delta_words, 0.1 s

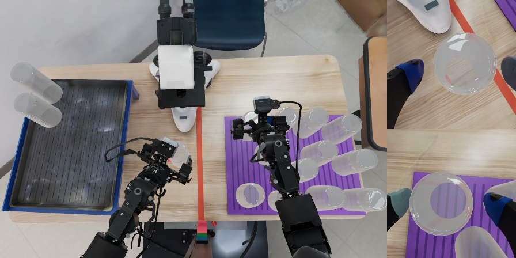R 156 756 255, -5 78 62, 100 1 7, 83. L -86 740 153, 34 68 65, 88 0 -47, 83. Camera 868, -4 96 29, 100 5 0

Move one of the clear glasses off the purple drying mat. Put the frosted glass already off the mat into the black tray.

R near 1 tipaway 0 close 33 L right 0 tipaway 0 close 37
